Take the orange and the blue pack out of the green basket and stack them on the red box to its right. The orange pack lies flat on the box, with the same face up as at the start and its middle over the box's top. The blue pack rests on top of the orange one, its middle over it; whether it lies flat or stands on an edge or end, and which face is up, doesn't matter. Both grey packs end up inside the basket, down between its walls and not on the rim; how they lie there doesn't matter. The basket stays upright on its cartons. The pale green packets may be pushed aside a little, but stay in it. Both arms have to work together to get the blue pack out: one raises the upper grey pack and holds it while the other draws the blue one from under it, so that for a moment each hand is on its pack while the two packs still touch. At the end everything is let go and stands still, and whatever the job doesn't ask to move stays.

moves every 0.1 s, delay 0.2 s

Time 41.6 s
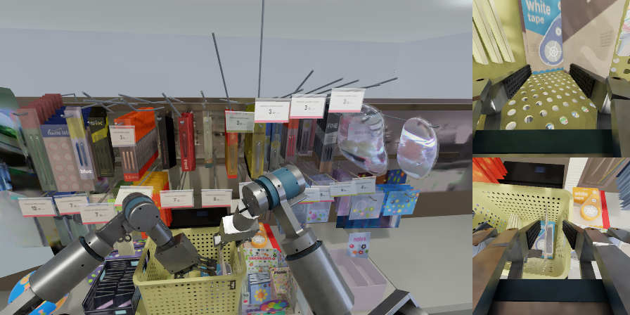C520 R496623390486580558597500523042e556602304 L483654374544589511589455510073e399607310 E500519

R497501500 L500502500
hold
hold
hold
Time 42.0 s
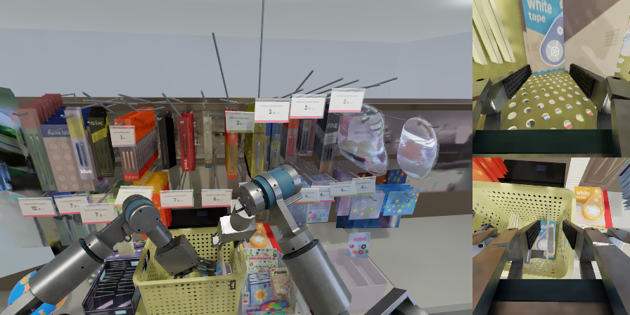C520 R495624390486580558597500523042e555602304 L483655374544589511589455510073e399607310 E500519

hold
R499504503 L499505500
R498510505 L499509500
R498512506 L499510500
R498512506 L498510500
R498511507 L498510500
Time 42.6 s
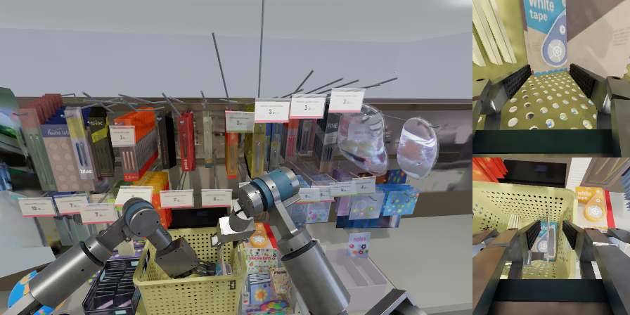C520 R494626392486580558597501523042e555602303 L482658374544589511589455510073e398608309 E500519

R499507504 L499506500
R500508501 L500506499
R500512500 L500508499
R500514500 L500509500
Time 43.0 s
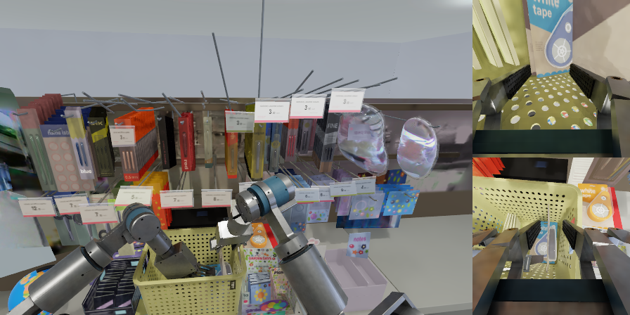C520 R493631394486580558597501523042e555604302 L482661374544589511589455510073e398610308 E500519

R500514500 L500509500
R500514500 L500510500
R500508500500500499460 L500505500
R501502500500500499460
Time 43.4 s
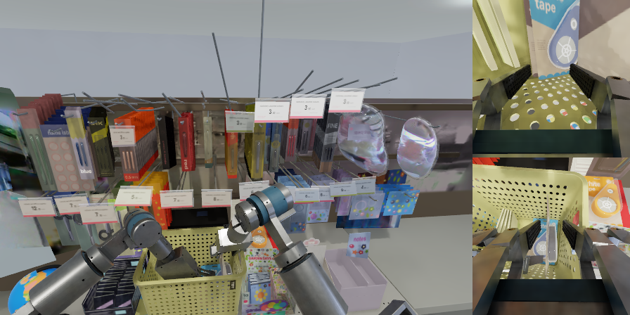C520 R493636394486580558597501523042e556606301 L482665374544589511589455510073e398611307 E500519

R500499500500500500472
R500499500500500500481
R500500500500500500482
R500500500500500500482
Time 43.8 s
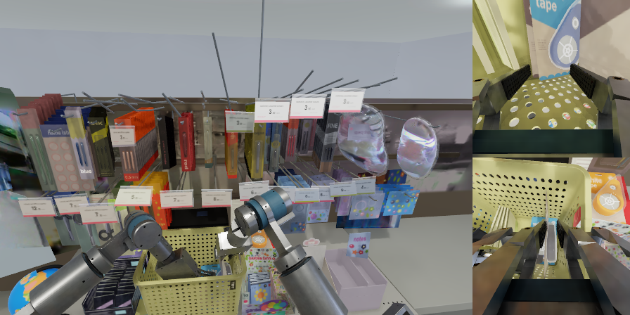C520 R494638394486580558597500523019e556607301 L482665374544589511589455509074e398612307 E500519

hold
L502502500
L504505500500500499500
R499500500e504498504 L500502500501500495492
R498500499e504497504 L496498499501500492491
R498499500 L494498499500500491485
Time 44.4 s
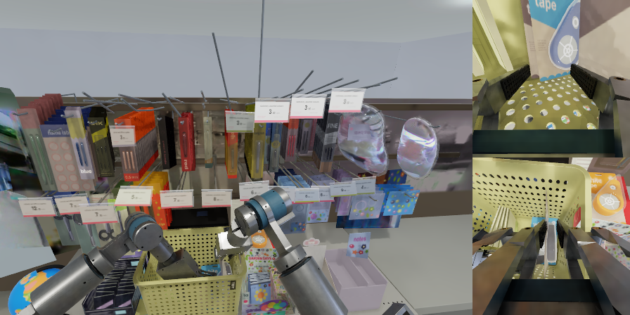C520 R493638394486580558597500523019e556607301 L483666375546588512588453509075e397613306 E500519

R498499500 L494499499501500491489
R497499500 L494499499501500493487
R497500500 L494499499500500495491
R497500499 L496496499500500498488
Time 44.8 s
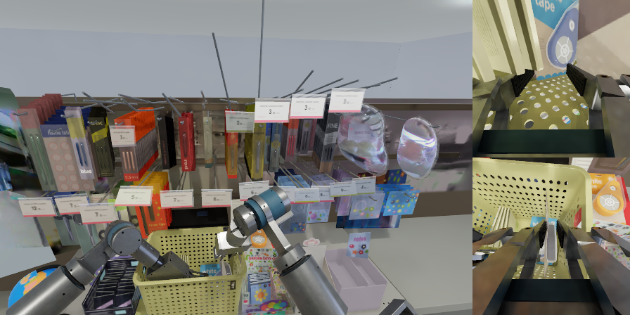C520 R493638394487580558597500523019e557607302 L481665375558581513581441508060e392618301 E500519

R497499499 L498493499500500500491
R498498500 L498492499500500500489
R499497500 L497492499500500500491
R500497500 L497491500500500499489
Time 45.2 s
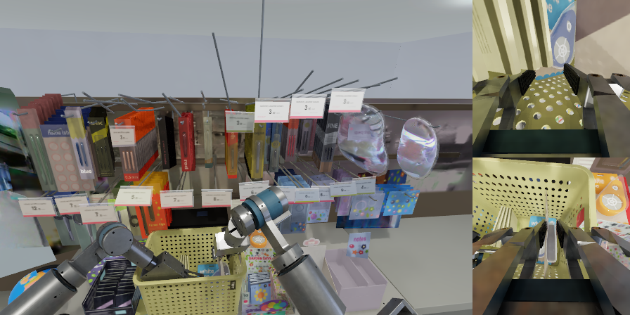C520 R492638394487580558597500523019e556606302 L479663374560579513579439509050e389618299 E500519

R500497500 L498491500500501498491
R499497500 L499490500500501498488
R499497499 L499490500501500498490
R500497499 L500492500501500499492
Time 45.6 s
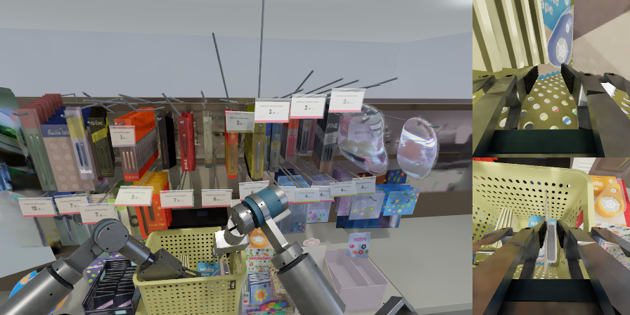C520 R492636394487580559597499523019e556606302 L478660374561578512578438508041e388618300 E500519

R500497500 L501493499500500500488
R500497500 L501492500500500500488
R500498500 L501492501500500500491
R499498500 L501494500500500500495
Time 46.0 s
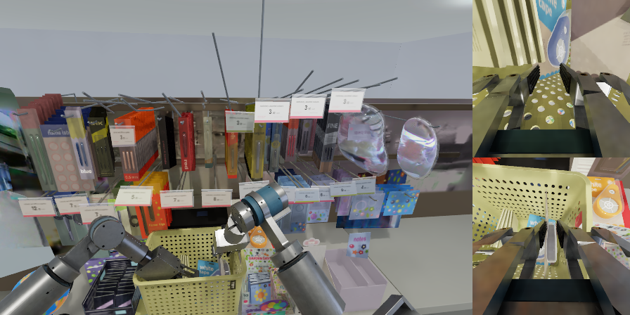C520 R492635394487580558597499523019e556605302 L478656374562578513577437508033e388617300 E500519

L501495500500500500490
L501495500500500500490
R500499499 L501495500500501500492
R500498500 L501495500500501500493
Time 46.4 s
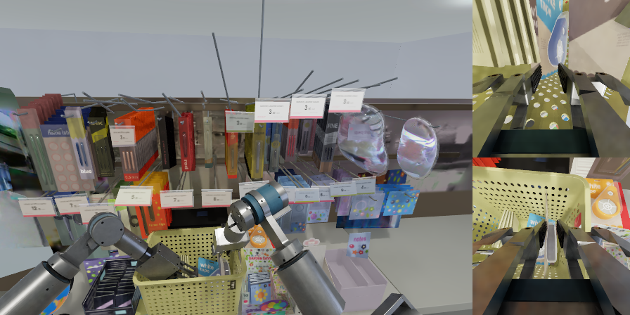C520 R492635394487580559597499523019e556604302 L478655374562578513577437509029e388616301 E500519

L502495500501500500494e505501500
L501496500500500500494e505502499
R499499499 L501496500500500499504
L501496500500500500490
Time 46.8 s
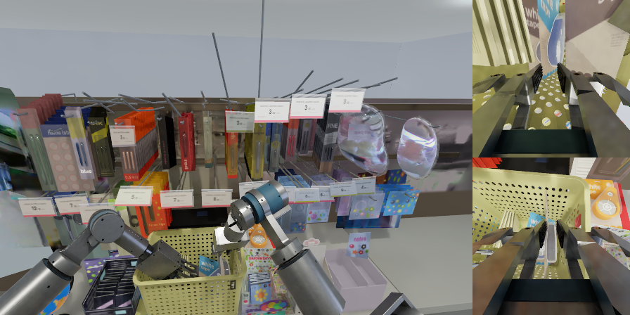C520 R492634394487580559597499523019e556604303 L479653374561578513577437509027e389616302 E500519

L501496500
L501495500500501500475
L500495500501500499476
L500495500501500500477
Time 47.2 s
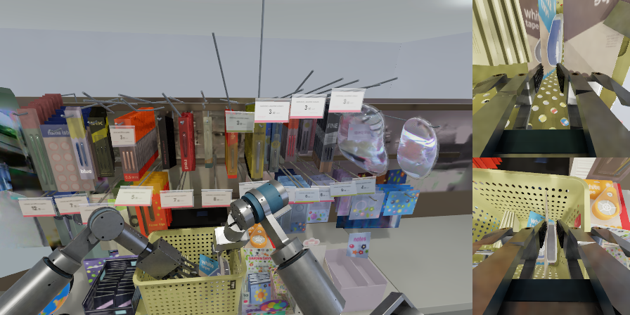C520 R492634394487580559597500523019e556604303 L479651374562578513577437509023e390616302 E500519

L500496500500501500478
L500498500500500500478
hold
hold
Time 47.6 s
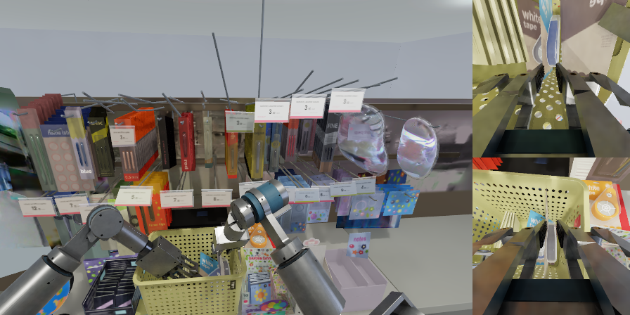C520 R492633395486580559597500523019e556604303 L479650374562577513577437509021e390615302 E500519

hold
hold
R500499500 L496495499
R500497500 L493490498
R500497500 L492489498
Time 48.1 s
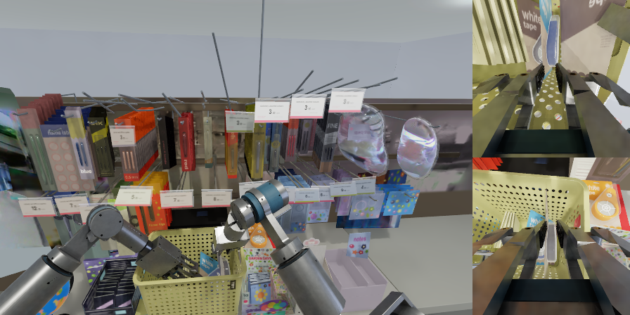C520 R492633394486580559597500523018e556604303 L479649374562578513577437509021e389615302 E500519

R500498500 L493490499
R500498500 L492491499500500500482
L491489499500500500482
R500499499 L491488499500500500482
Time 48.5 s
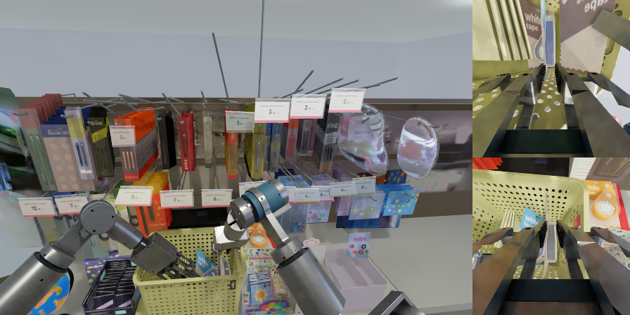C520 R492633394487580559597499523018e556604303 L476645373562578513577437508018e387614303 E500519

L492489499
L492489498
R500499499 L491489498
R499499499500499500490 L491489499
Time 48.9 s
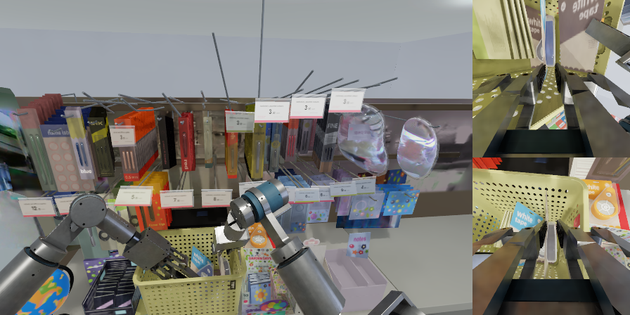C520 R492633394487580558597499523018e556604303 L472641372562578513577437508018e385612303 E500519

R498501499500498500490 L491488500
R497501499500497500490 L491489500
R497501499500497500490 L491489500
R497501499500498501490 L491489499
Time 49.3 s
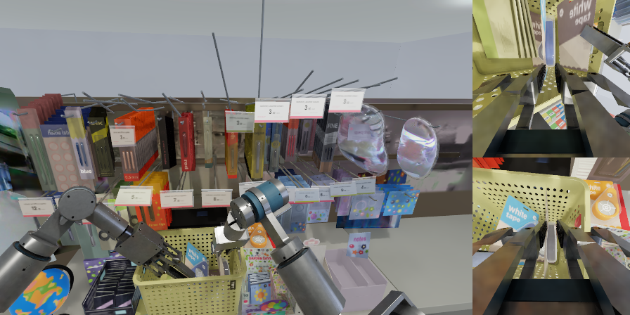C520 R491633393486580558597499525018e556604303 L468636372562578513577437508018e383610304 E500519

R498501499500498500490 L494491499
R496504499500497500490 L493492500
R494507499500496500490 L491491499
R494508498500496500490 L490491499
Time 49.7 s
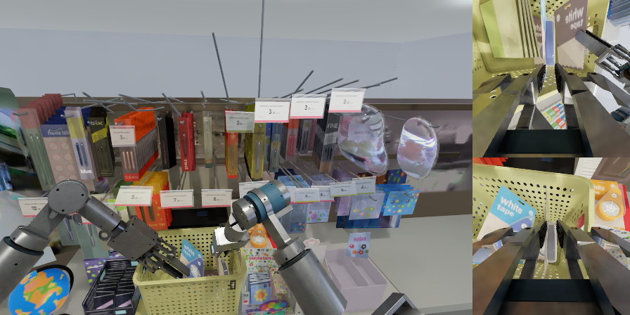C520 R490634393483580557596500529018e556605303 L465632371562578513577437509018e381608305 E500519

R494507498500496500490 L490491499
R495506498500496500490 L491492500
R495508499 L492493500
R495512499499497500490 L493493499501499500490
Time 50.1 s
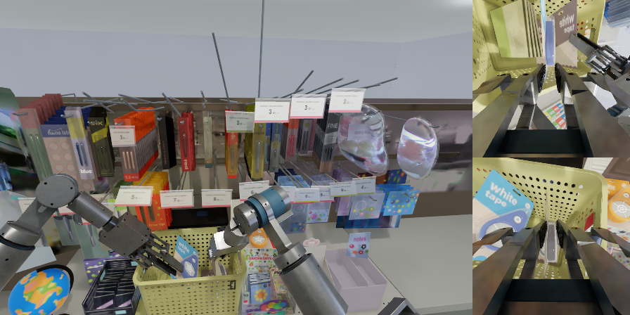C520 R487637392480580556594500534018e557607302 L461629371562578513577437509018e379606305 E500519

R495513498500496500490 L493493499
R497507499 L495496499
R499506499 L497498499501498500490
R499506500 L497498499
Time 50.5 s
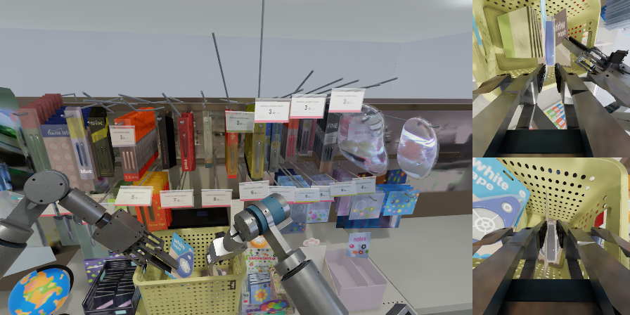C520 R486643392478580555593500538018e558609301 L458626371562578514577437509018e377606304 E500519

R499503499500500500532 L498498500501498500490
R498499499499500500532 L500498500501497500490
R498494500499500500527e501493506 L500499499501497500490
R499489500500500500508
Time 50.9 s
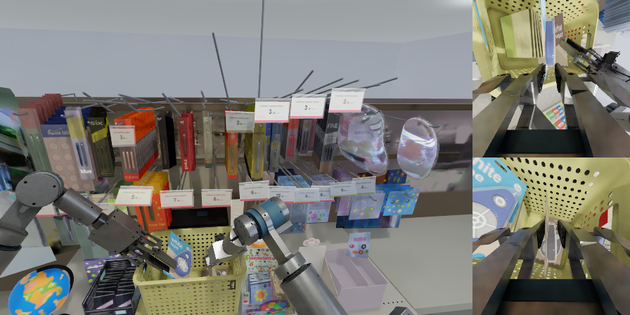C520 R485644392477580555593500538042e558609301 L457625370561577518577437511018e376607303 E500519

R501486499 L500499500501499500490
R502486497
R502486497 L501499500501499500490
R502486497 L501499500501498500490
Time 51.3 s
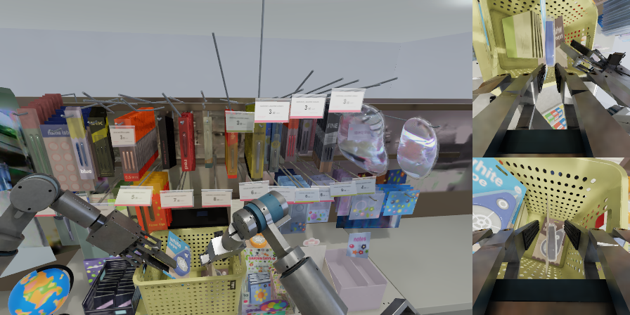C520 R485639392478580555593500538049e558607302 L457625370561577520577437511018e376608303 E500519

R502486497
R501486498 L501499500501499501490
R501487498
R503487497 L502498500501498500490
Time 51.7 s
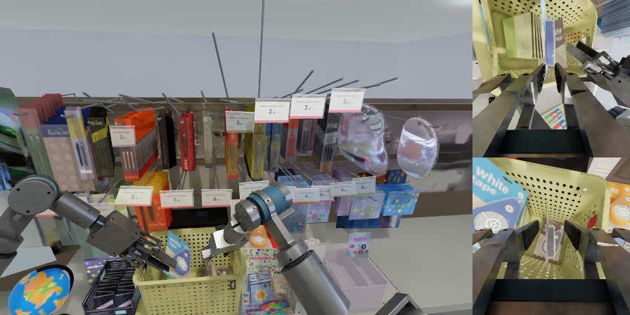C520 R486633391478580555593500537049e558605304 L457625370560577521577437512018e376609302 E500519

R505487496 L502498500
R506487497 L502499500
R505487497 L503498500
R505487497 L503498500501498500490
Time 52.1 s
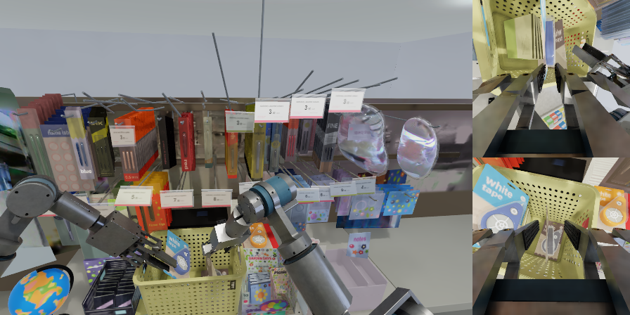C520 R488628389478580555593500538049e558603305 L457625370559577523577437513018e376609302 E500519

R506487497 L502499499
R506487497 L502499499
R504490497 L502498500
R506494495504498499500 L506495501500498501490
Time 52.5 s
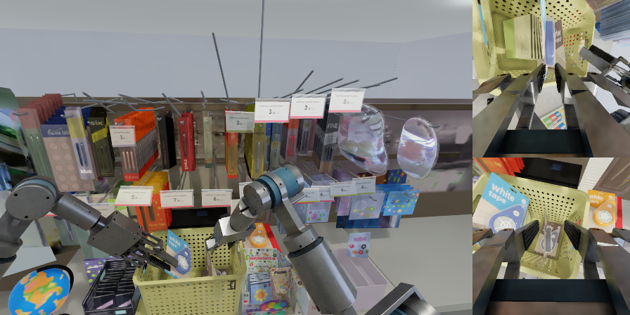C520 R490623388478580555593500538049e559602306 L458624370559577524576437514018e377609302 E500519

R508496493508497498500 L511493501
R509498493509497498500e508522490 L513492501501499500490
R507498494507497498500e506518490 L510493501e511500504
R507498494507497498500 L510493501500498500490
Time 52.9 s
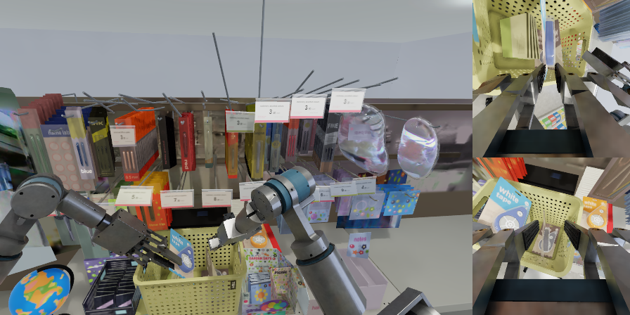C520 R493619386477575562591495541049e562606305 L462622370559577525576437515018e379608304 E500519

R509497493509497498500 L512493500
R509498493509497498500 L512491501501498500490
R508498494507497498500 L510493501
R508498494507497498500 L510493501500498500490
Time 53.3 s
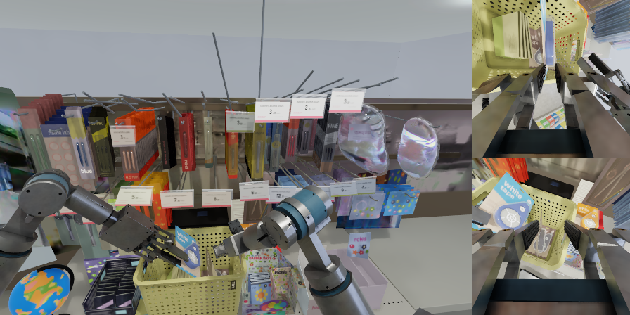C520 R496618383476569569589488543049e566613302 L466620371559577526575437517018e383607306 E500519

R508497493508497497500 L512492501
R509497493509497497500 L512491501500499500490
R508498494508497498500 L510493501
R508498494507497498500 L510493501499498500490
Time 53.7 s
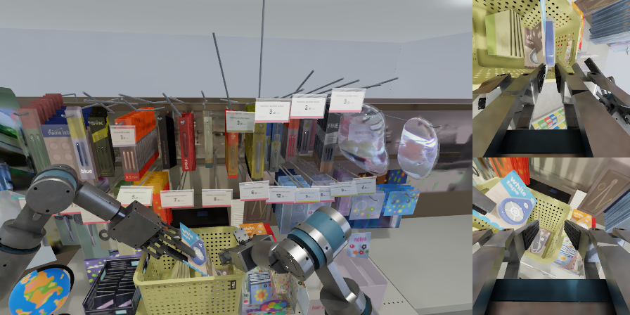C520 R499617381475561575587480545049e572619299 L471616371558577527575436519018e386606308 E500519

R508497494508497498500 L512492501
R507497493509497498500e516516486 L513491501499498500490
R506499494507497498500e513513487 L510492501
R506499493507497498500 L510492501499499500490
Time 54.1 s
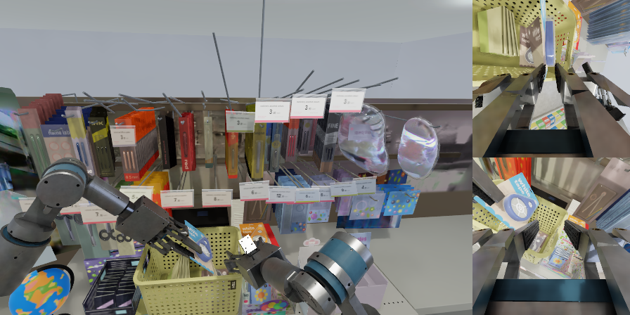C520 R503615378473550582584470546049e581625295 L476613372558577527574437522018e391603311 E500519

R506498493509497498500 L512492501499498499490
R506499493509497498500 L512492501499498499490
R505500494507498498500 L510493501498499500490
R504499494507498498500 L510492501498498500490
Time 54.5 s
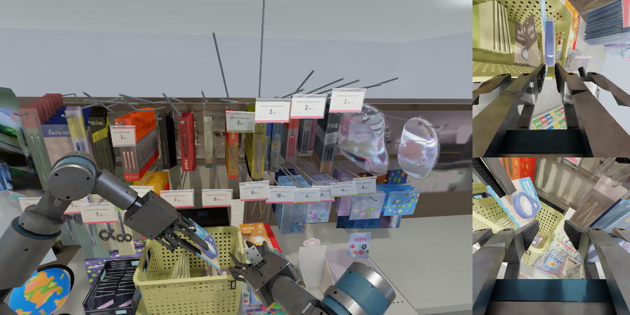C520 R505614375470540586581462546049e589630290 L481611372558577526573437525018e394600313 E500519

R504498493508497498500 L512491501
R505499494508497497500 L512492500499499499490
R504499494508497497500 L510493500498498499490
R503499494507497498500e516508484 L509493501
